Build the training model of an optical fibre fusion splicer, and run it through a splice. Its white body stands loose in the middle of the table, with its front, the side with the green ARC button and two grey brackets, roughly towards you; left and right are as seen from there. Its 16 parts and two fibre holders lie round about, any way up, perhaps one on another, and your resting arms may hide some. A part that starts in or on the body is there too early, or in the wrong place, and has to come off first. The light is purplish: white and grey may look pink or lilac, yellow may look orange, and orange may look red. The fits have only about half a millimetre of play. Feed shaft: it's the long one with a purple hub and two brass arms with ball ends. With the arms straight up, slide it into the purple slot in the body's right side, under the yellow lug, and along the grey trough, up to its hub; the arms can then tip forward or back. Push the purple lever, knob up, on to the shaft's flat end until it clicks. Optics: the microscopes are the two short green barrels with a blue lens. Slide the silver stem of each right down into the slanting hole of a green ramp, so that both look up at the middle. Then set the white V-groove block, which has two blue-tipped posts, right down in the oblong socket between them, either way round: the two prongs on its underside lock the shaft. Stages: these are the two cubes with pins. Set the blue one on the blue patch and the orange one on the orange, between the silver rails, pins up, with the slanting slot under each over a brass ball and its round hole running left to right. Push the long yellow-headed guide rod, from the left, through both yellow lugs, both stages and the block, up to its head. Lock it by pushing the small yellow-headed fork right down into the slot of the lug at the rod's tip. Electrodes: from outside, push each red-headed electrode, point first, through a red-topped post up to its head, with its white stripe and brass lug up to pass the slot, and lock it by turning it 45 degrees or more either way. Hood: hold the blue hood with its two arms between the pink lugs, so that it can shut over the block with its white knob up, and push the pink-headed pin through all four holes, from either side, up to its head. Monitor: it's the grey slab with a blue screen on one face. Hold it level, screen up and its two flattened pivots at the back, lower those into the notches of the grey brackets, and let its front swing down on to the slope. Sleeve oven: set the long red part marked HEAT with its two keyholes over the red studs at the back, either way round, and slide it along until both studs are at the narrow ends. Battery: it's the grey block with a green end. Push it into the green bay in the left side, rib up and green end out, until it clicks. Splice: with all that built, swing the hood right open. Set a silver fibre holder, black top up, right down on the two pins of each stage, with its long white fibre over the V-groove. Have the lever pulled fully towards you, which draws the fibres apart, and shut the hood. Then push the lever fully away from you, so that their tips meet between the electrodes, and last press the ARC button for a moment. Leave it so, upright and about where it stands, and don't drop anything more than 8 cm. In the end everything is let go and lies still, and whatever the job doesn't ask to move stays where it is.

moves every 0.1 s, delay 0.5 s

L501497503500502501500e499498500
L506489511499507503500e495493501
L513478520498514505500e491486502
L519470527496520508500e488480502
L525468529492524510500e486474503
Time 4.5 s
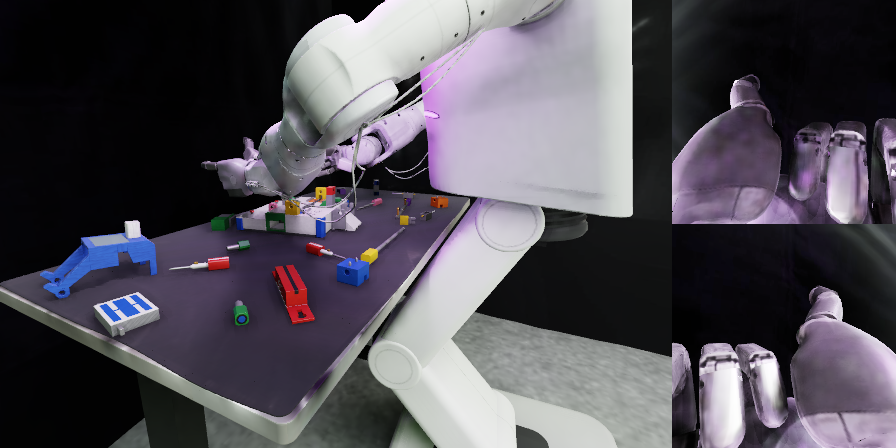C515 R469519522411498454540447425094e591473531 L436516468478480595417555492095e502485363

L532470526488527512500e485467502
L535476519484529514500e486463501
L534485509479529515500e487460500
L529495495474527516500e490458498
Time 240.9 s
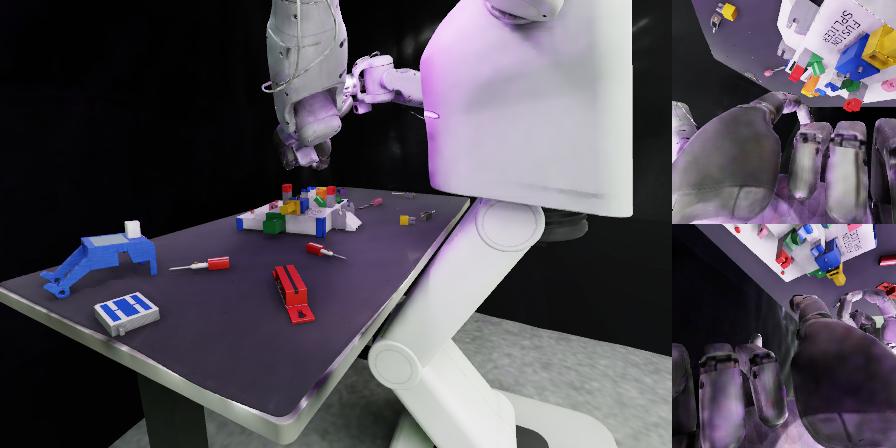C515 R483498487453588493586544476054e599477532 L501514454536579549434485573002e496433349

hold
L501506501499502501500e498501506
L504522505495507504500e493505520
L510541509490514506500e487512539
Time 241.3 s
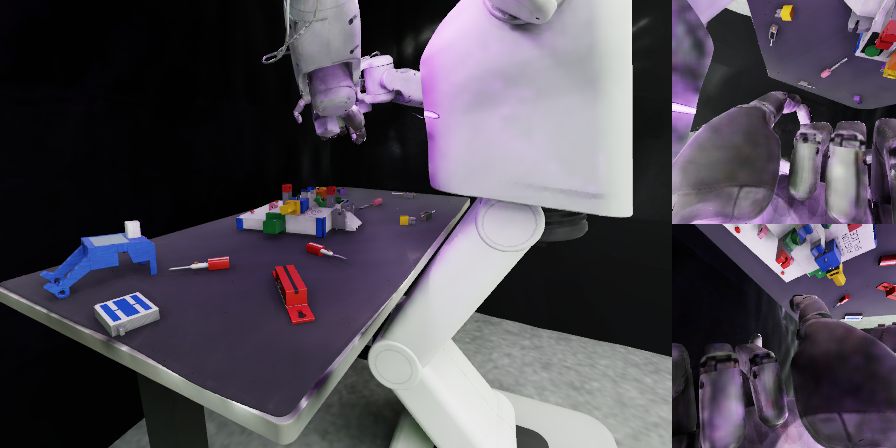C515 R483498487453588493586544476054e599477532 L513507457542580543450481585002e496429354

L519556514488520507500e486521554
L531564519489524508500e489531564
L542563522490525507500e496539566
L551558525492524505500e504544563
L554548525495521503500e511543555
L547534520498516501500e513535541
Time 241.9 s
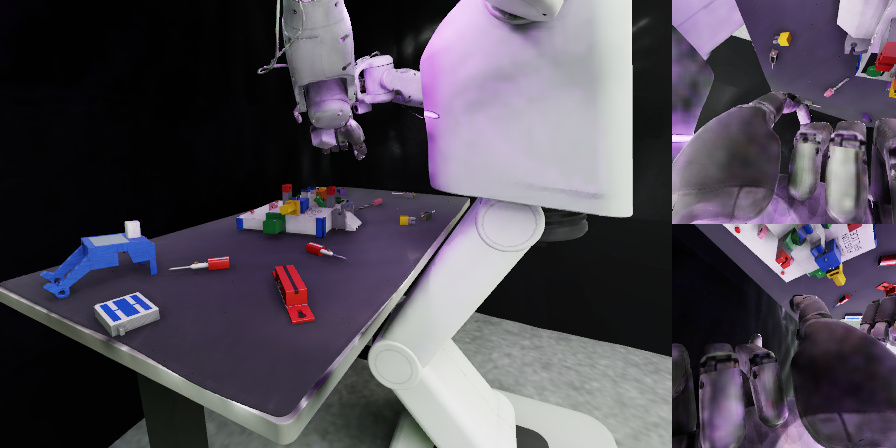C515 R483498487453588493586544476054e599477532 L516523461541588524469488594002e493434367

L531519512499509500500e510522524
L513506504500503500500e504508508
L503501501
hold
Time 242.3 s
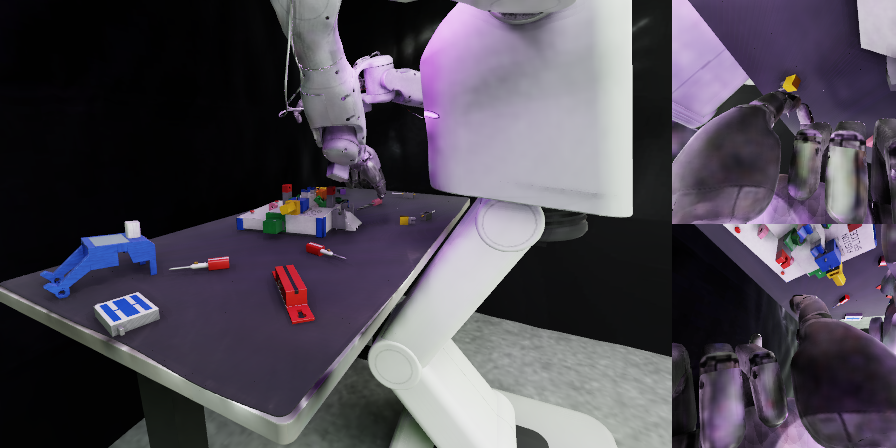C515 R483498487453588493586544476054e599477532 L535547471537593500504498600002e492449390

hold
hold
L500503501500500500527
L501506500500500500527
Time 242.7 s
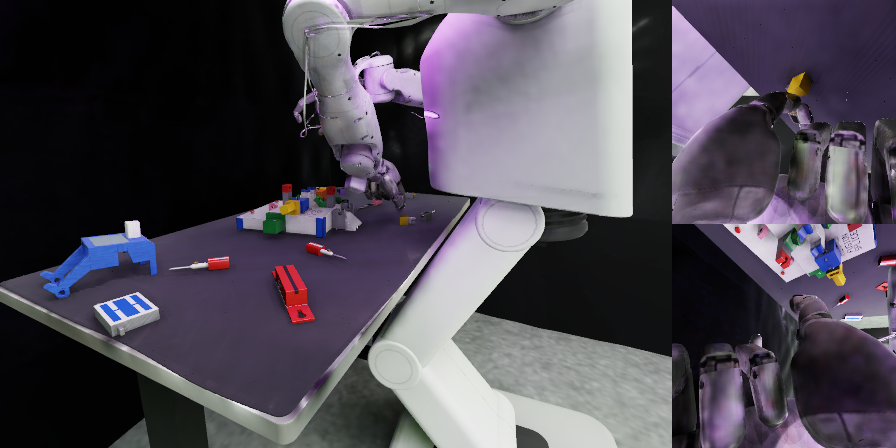C515 R483498487453588493586544476054e599477532 L543552474537593496512499599002e495456399

L502506499500500500512
L501506499
L501505500
L501504500500499500500
L500504500
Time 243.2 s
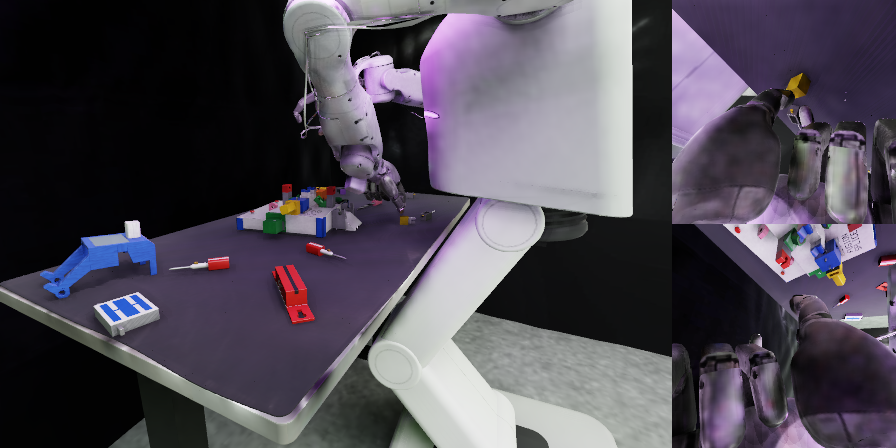C515 R483498487453588493586544476054e599477532 L544553474537593497512499599026e495457399

L500504500
L501503500
L501503499
L501504499
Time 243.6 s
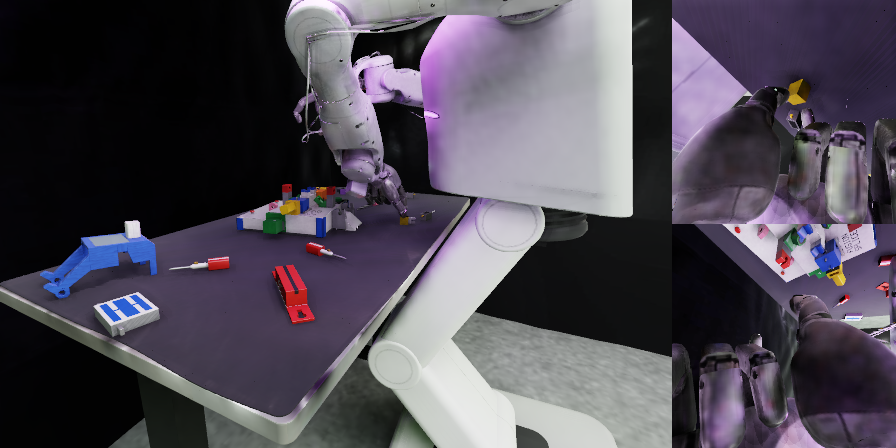C515 R483498487453588493586544476054e599477532 L544555474537593497511499599027e496458400

L501504500
L501503500
L501503500e500507497
L500503500e500507496
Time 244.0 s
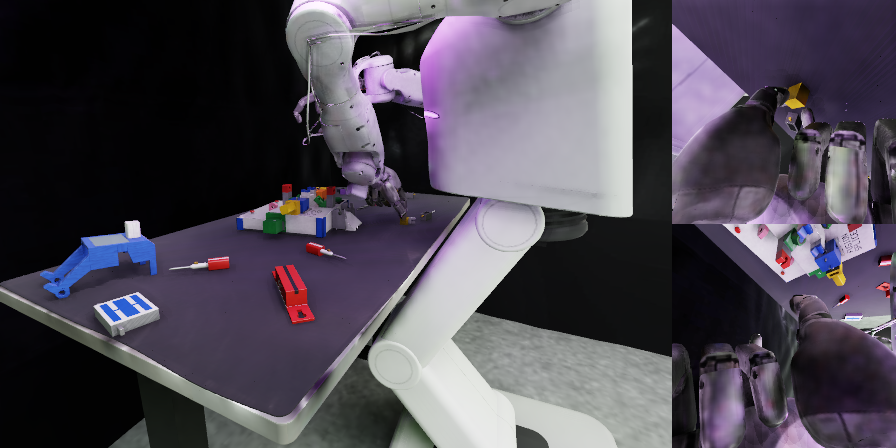C515 R483498487453588493586544476054e599477532 L544557474537593497511499599027e496460400

L500503500
L501503500
L501503499
L500502499
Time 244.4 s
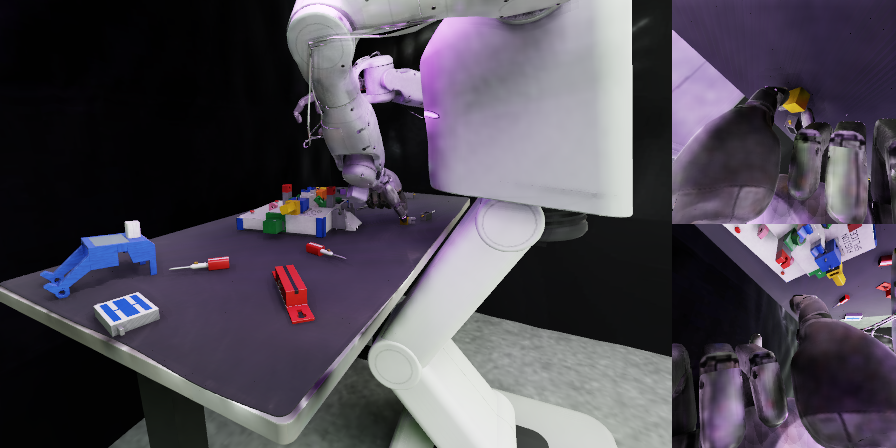C515 R483498487453588493586544476054e599477532 L545558474537593497511499599027e496461400

hold
hold
hold
hold
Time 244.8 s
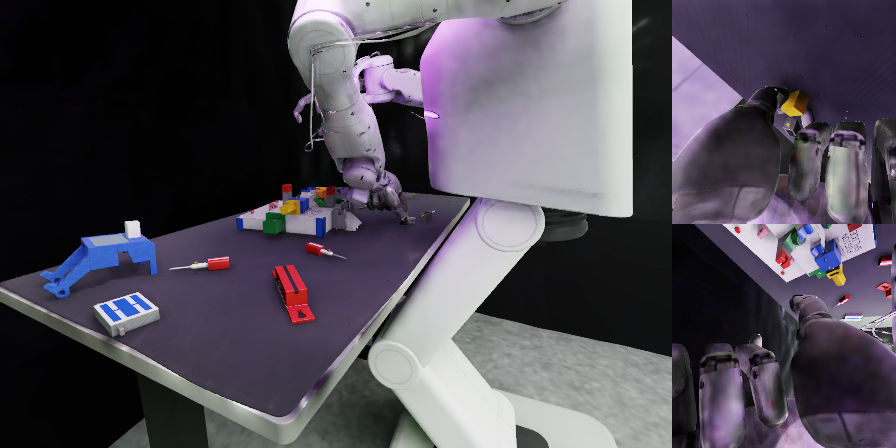C515 R483498487453588493586544476054e599477532 L545559474537593497511499599027e496462399

L501500500500500500478
L501500500500500500478
L500500500500500500494
L500500500500500500495
L500500500500500500495
L500494500
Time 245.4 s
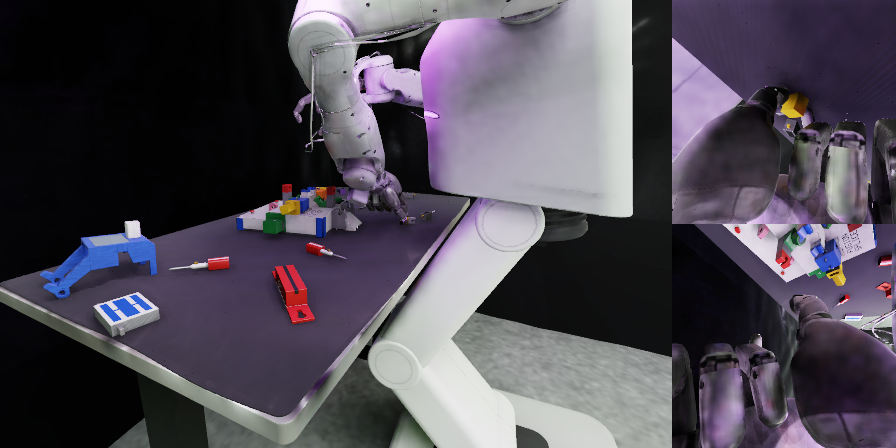C515 R483498487453588493586544476054e599477532 L545560474537593497511499599013e496463399

L500488500
L499492501
L499492501
L499488500
L499486500
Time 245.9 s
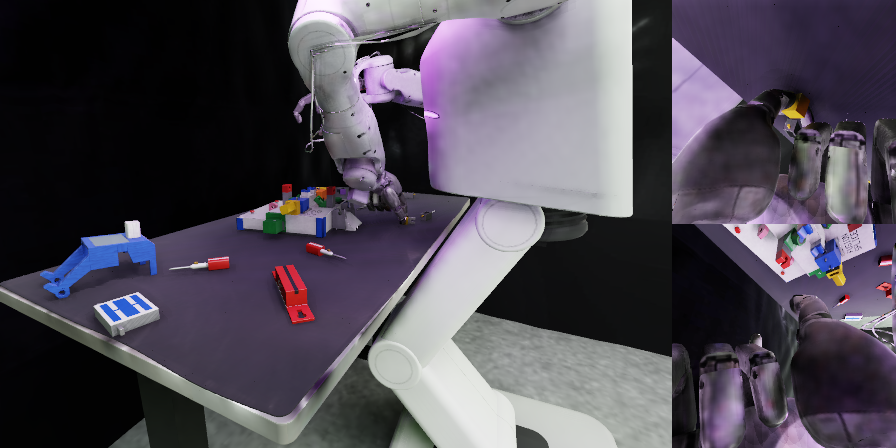C515 R483498487453588493586544476054e599477532 L545559474537593497512499599013e496462399

L499487500
L499493501
hold
hold
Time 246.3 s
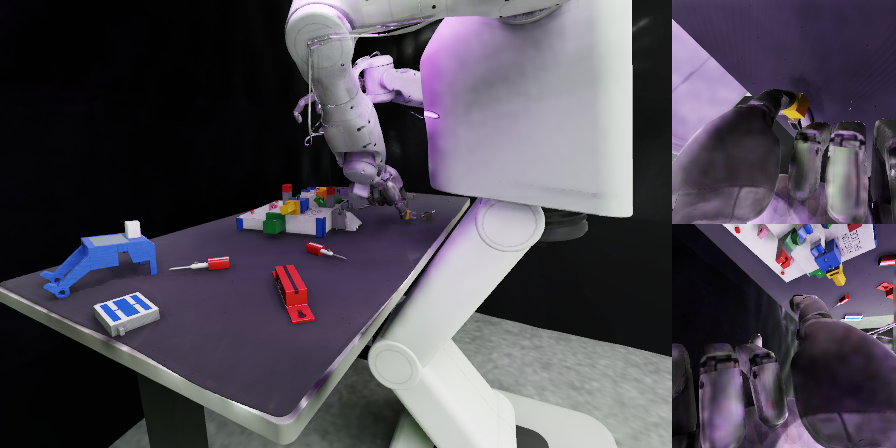C515 R483498487453588493586544476054e599477532 L545554474537593497511499599013e495459398

hold
hold
R499502501e499500500
R496508501499499497500e496499499
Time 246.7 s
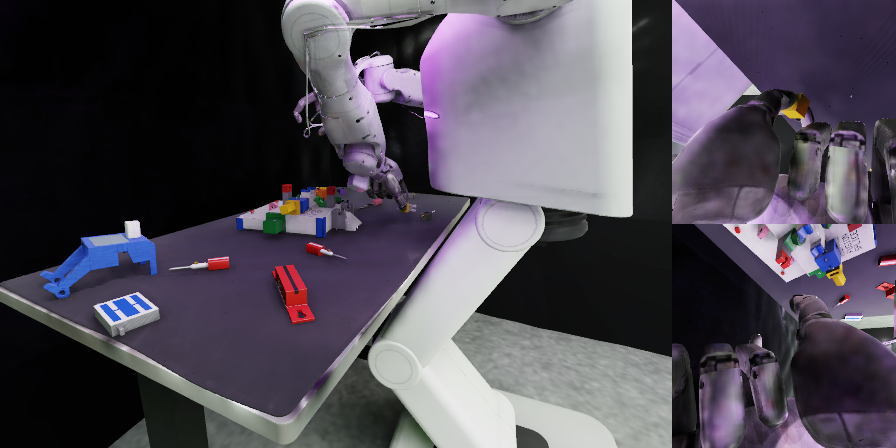C515 R483498487453588493586544476054e599477532 L545551474537593497511499599013e495457397

R493515502499497494500e491498499
R491522503498496492500e488497498
R490527504498496489500e484496497
R489530506498496488500e481495496
R489531508497495487500e479493495
R490531509496495486500e477491495
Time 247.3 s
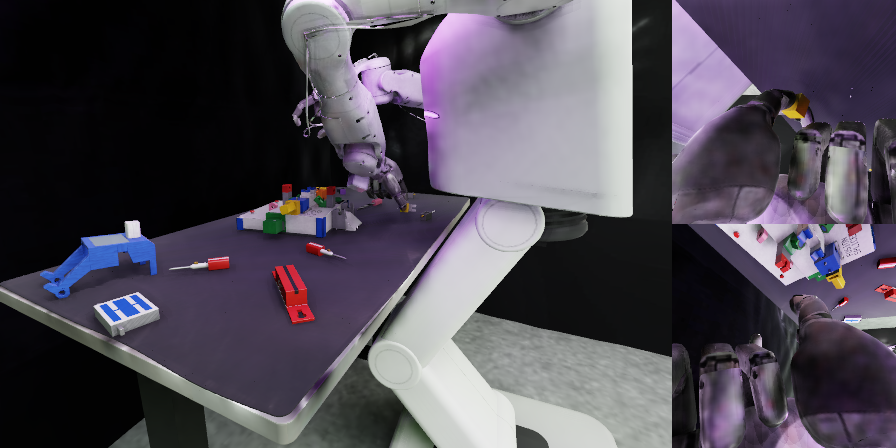C515 R482502488457590491589540477054e597477531 L545551474537593497511499599013e495457397

R490528512496496486500e476489494
R491524515496496486500e475488493
R493518517495496487500e475486492
R494512520495498488500e476485492
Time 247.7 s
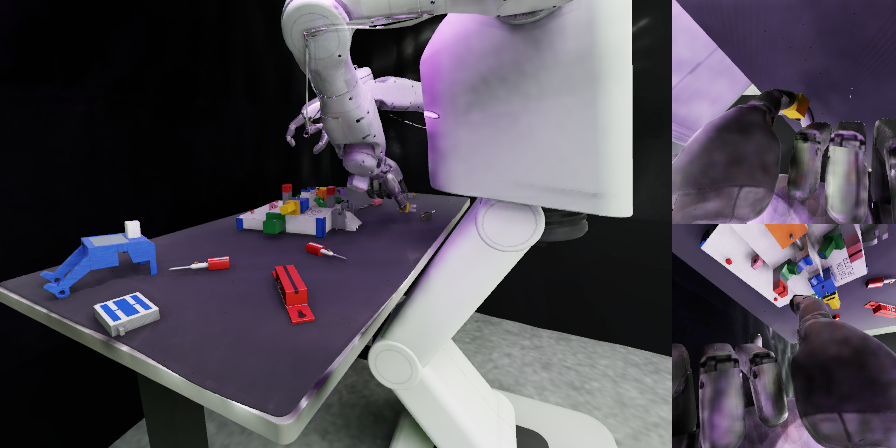C515 R478516491476596485596521482054e589474530 L545551474537593497511499599013e495457397

R493505522496499489500e477485491
R493498522496499491500e478484490
R494492523496500493500e481483491
R494487523496501495500e483484491
